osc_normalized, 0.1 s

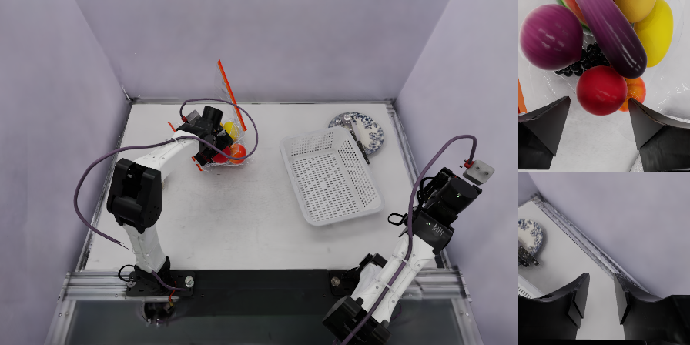R 189 -492 246, 66 -66 -35, -71 -71 0, 34. L 429 157 104, 56 8 -82, 55 -78 30, 84. Camera -170 2 944, 52 1 -86, 0 -100 -1

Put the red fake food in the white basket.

[0.000, 0.000, 0.000, 0.000, 0.000, 0.000, 0.19, 0.011, -0.007, -0.043, 0.000, 0.000, 0.000, -1.00]
